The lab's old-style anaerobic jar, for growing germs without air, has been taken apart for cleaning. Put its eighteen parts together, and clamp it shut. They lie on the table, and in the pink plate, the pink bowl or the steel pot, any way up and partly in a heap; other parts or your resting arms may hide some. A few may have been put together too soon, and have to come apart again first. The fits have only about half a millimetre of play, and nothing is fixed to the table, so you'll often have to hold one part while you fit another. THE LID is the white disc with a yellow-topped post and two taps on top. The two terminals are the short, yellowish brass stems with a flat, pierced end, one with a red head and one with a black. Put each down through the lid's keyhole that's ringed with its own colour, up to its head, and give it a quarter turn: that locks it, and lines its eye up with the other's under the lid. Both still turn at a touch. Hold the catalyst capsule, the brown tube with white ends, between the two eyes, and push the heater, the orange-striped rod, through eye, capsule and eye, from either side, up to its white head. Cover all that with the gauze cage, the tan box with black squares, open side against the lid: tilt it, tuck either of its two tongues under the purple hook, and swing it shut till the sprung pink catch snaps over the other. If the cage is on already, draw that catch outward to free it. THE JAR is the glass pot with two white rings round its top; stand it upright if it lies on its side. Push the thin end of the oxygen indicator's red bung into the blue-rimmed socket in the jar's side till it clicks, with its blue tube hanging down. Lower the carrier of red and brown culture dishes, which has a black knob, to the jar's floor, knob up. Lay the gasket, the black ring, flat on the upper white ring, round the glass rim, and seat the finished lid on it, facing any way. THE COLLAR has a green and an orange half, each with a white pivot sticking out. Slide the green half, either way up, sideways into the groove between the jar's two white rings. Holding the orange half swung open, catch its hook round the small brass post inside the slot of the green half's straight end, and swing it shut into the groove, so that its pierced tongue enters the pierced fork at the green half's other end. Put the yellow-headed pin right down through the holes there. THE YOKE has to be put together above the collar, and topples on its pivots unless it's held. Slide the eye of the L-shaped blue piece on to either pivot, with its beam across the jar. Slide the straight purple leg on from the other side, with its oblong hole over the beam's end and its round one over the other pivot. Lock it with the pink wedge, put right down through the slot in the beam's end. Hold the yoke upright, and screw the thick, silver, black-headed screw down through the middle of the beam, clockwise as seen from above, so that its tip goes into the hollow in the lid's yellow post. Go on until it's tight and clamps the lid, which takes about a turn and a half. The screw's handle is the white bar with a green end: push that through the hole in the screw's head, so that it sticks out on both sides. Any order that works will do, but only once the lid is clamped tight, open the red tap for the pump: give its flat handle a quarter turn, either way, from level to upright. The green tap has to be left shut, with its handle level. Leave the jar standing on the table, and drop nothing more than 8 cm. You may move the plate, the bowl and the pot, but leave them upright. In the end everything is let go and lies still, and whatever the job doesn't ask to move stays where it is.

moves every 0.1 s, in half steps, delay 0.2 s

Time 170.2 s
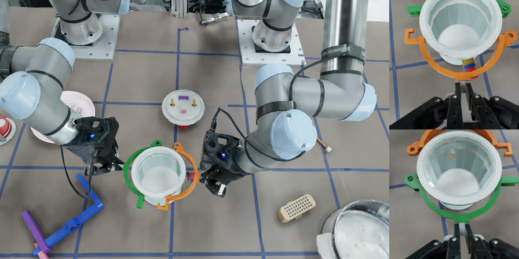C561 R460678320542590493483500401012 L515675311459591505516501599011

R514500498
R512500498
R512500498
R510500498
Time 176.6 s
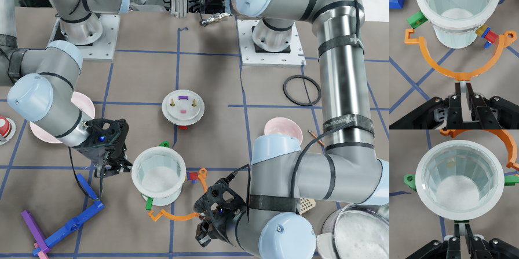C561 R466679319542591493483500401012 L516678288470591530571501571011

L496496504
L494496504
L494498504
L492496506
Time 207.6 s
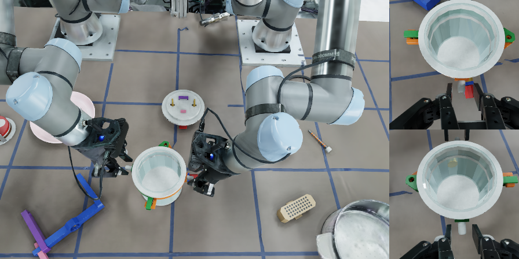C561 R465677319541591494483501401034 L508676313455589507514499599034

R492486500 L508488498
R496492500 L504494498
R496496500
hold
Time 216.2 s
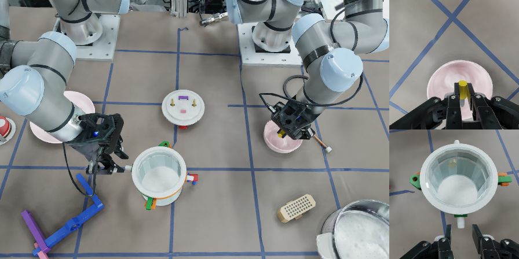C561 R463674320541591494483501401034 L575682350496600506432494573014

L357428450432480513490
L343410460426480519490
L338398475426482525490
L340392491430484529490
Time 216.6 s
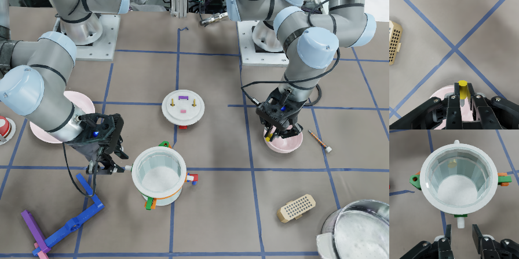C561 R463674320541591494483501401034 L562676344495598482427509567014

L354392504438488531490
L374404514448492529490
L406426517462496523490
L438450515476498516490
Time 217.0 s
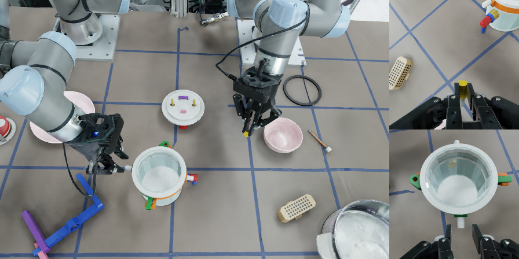C561 R463674320541591494483501401034 L543664341488588454421519558014

L464472511486500510490
L482486506492500506490
L490494504
L496498502
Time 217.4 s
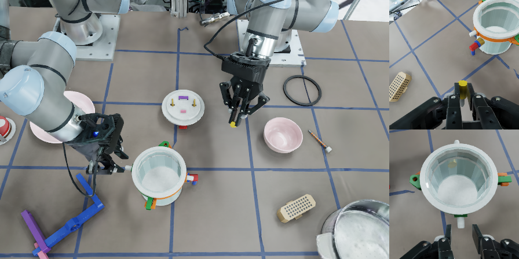C561 R463674320541591494483501401034 L534657343482580443418520554014

hold
hold
hold
L498500498
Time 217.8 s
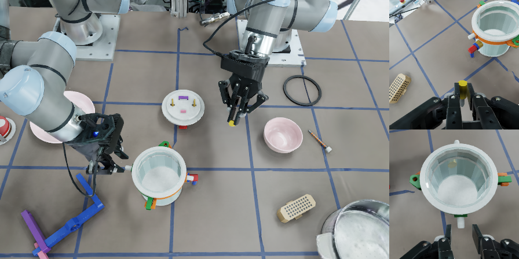C561 R463674320541591494483501401034 L533656343481579442418520554014

L492500490498500502490
L482500478494500504490
L469500464488498508490
L457502453484498512490
L443502443478498516490
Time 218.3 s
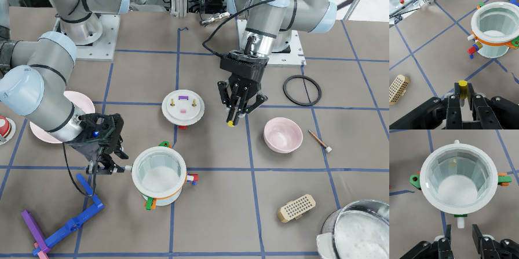C561 R463674320541591494483501401034 L532656342480578441418520554014

L431504437474500520490
L421504435470500524490
L411506437468502529490
L405510444467504533490
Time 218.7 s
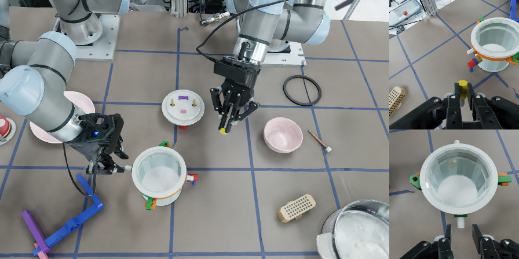C561 R463674320541591494483501401034 L526656336476572435416519551014

L399512454467504535490
L397516466467506537490
L398518478467508537490
L400520494469508537490
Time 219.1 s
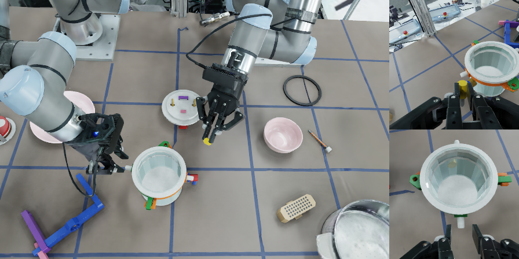C561 R463674320541591494483501401034 L515657329467558426415515550014

L404522508469510537490
L408524519471510534490
L416524529473512534490
L427524537477512532490
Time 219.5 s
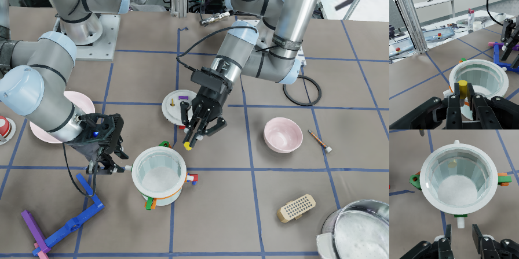C561 R463674320541591494483501401034 L503659328457542420415509551014

L437522541478512528490
L447520541482510524490
L459518537486508518490
L470514528490506514490
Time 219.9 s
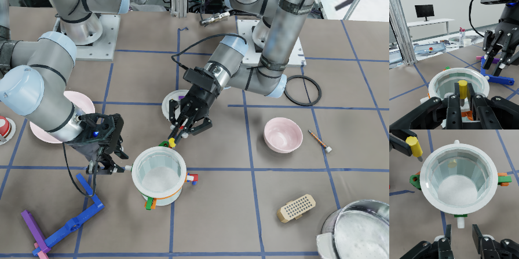C561 R463674320541591494483501401034 L494662332448527419416503555014

L482510518494504508490
L490508510496502506490
L494504504
L498504502
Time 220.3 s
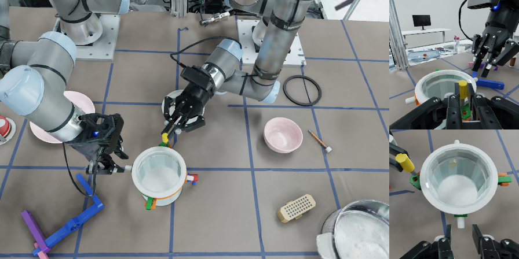C561 R463674320541591494483501401034 L490663335444519419418500557014

hold
hold
hold
hold
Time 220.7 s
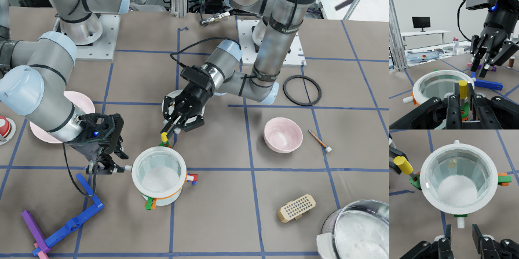C561 R463674320541591494483501401034 L489663336444518419418500557014

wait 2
L500502500502500498490
L500502502
L502504502502502496490
L502504504
L502506504
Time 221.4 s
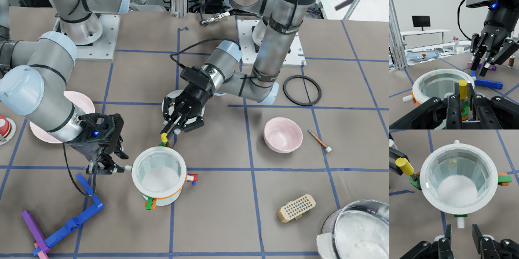C561 R463674320541591494483501401034 L489664336444519419418500557014

L502508502
L502510500
L500512500
L500514500
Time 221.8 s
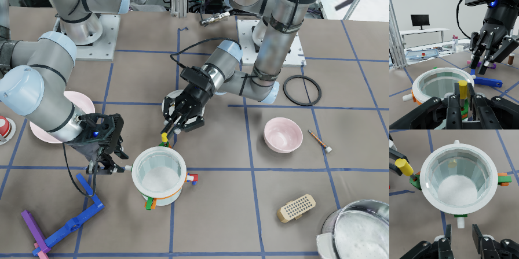C561 R463674320541591494483501401034 L489665336443520420418500558014

L500512500
L500512500
L500514500
L500510500
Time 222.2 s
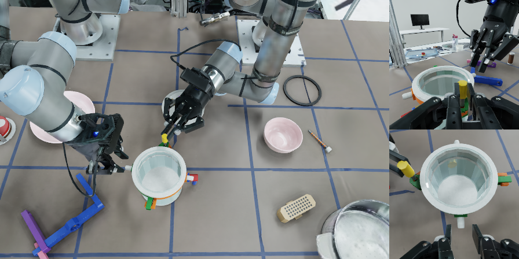C561 R463674320541591494483501401034 L489666336443520420418501558014

L500510500
L500510500
L500510500
L500510500
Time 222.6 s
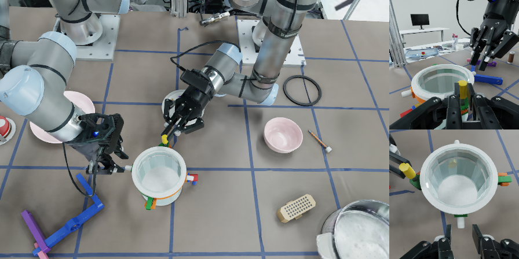C561 R463674320541591494483501401034 L489667336443520420418501558014

L500508500
L500508500
L500508500
L500508500
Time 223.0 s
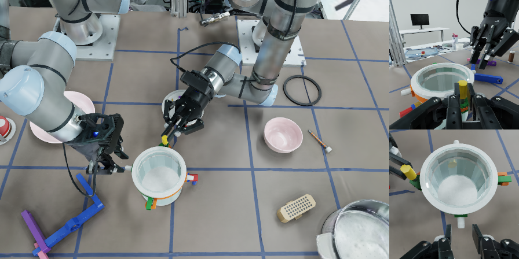C561 R463674320541591494483501401034 L489669336443520420418501558014

L500510500
L500510500
L500508500
L500508500
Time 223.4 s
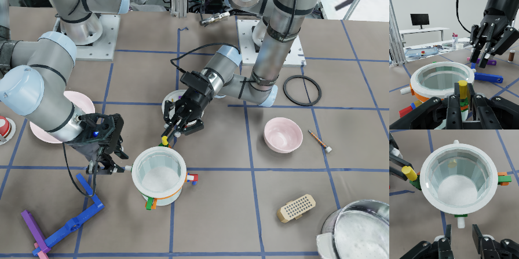C561 R463674320541591494483501401034 L489669336443520420418501558014

L500508498
L500508498
L500508500
L500506500
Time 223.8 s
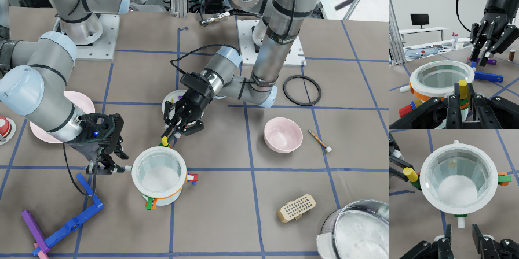C561 R463674320541591494483501401034 L489670336443520420418501558014

L500504500
hold
hold
hold
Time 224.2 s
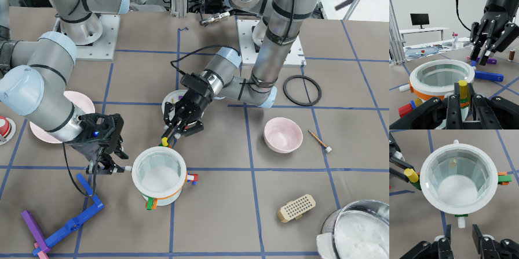C561 R463674320541591494483501401034 L489671336443520420418501558014

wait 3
L500500500500500500514
L500500500500500500509
L500500500502500500509
L500500500502500500509
hold
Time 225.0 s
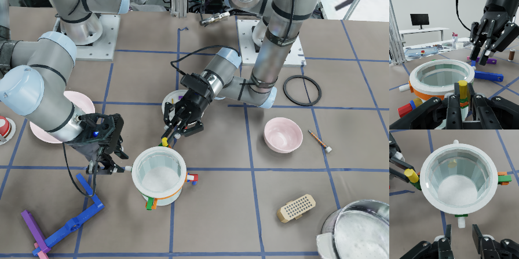C561 R463674320541591494483501401034 L489671336443520420418501558017

hold
L506490506
L510480512
L514472518
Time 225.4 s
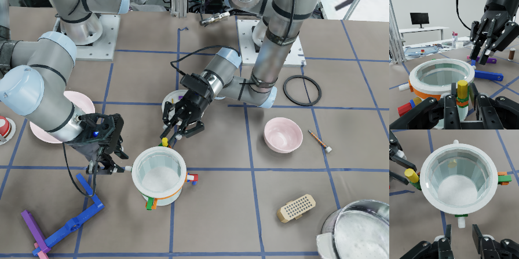C561 R463674320541591494483501401034 L489671336443520420418500558023

L516466522
L512472518
L508480514
L504490508
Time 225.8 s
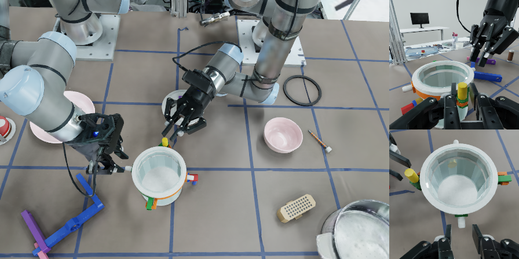C561 R463674320541591494483501401034 L491669338443520420418500558023

L502494504
hold
hold
hold
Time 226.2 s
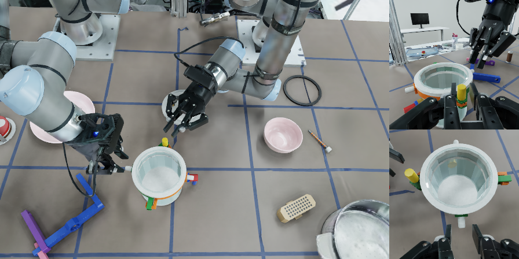C561 R463674320541591494483501401034 L492667340443520420418500558023

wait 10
L504498498
L516494494508494502500
L536488485516488506500
L560478479528478510500
L586472477538470513500
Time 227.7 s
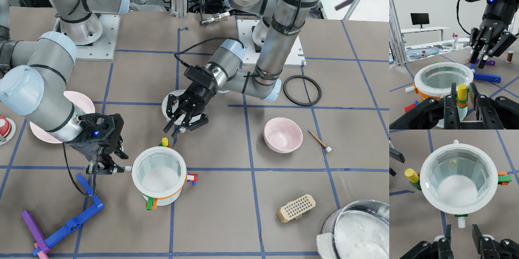C561 R463674320541591494483501401034 L492667339444521420418499557023

L612470480548460517500
L634470492556452521500
L652476508562444525500
L664482529564438527500
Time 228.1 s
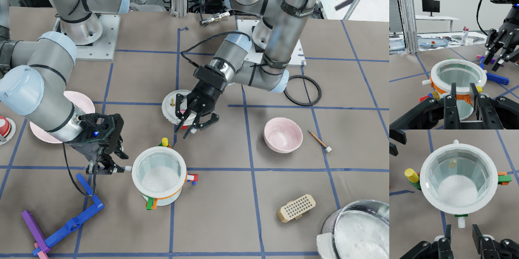C561 R463674320541591494483501401034 L501664336452530418413488547023

L673494553566432527500
L675504575566428527500
L672516595562426527500
L664526611558428525500
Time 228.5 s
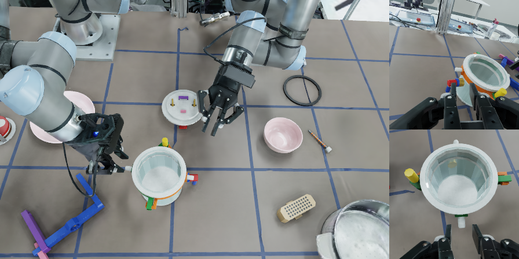C561 R463674320541591494483501401034 L520662339468548419407469519023

L650534620554430523500
L632540622548436519500
L610540614540444517500
L588536601532452513500
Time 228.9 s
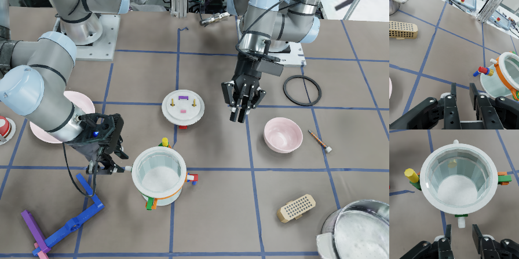C561 R463674320541591494483501401034 L540664350485566426411459482023

L563528577522464510500
L541520551514476506500
L522512530508486504500
L512506516504494502500
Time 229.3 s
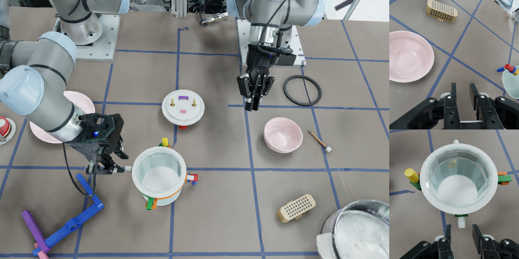C561 R463674320541591494483501401034 L551668363495575434419458458023

L506502506
L504500502
hold
hold
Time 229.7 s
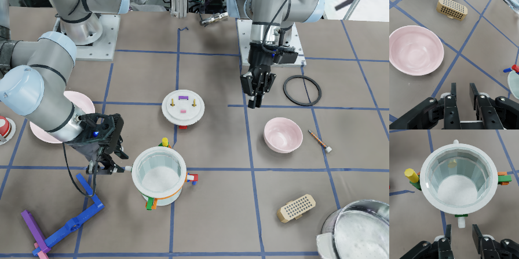C561 R463674320541591494483501401034 L553669365497577436422459454023

L508504500502496500500
L530512498508488502500
L564526495516474506500
L606542496526458510500
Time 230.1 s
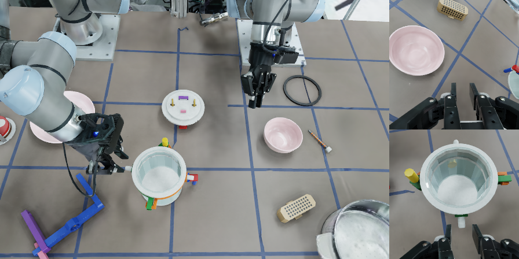C561 R463674320541591494483501401034 L554670365497577436422459453023

L644556504536442513500
L676566517544428519500
L699570537550416523500
L709570561554406527500
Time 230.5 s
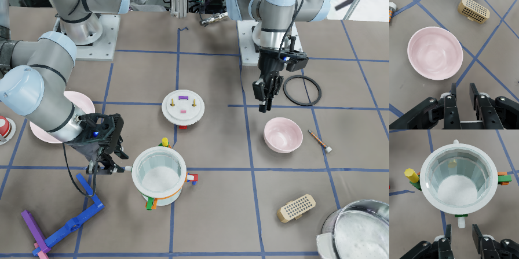C561 R463674320541591494483501401034 L564674365503583445432462438023

L705566583557400531500
L694558603557398533500
L672548615553400533500
L646536620549406533500
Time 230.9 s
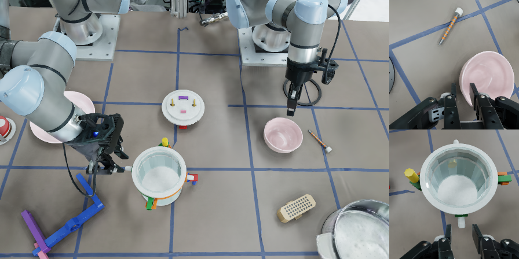C561 R463674320541591494483501401034 L589683371510594467464473411023

L618524614540416529500
L588516599534430525500
L561508575524448520500
L537504549516466512500
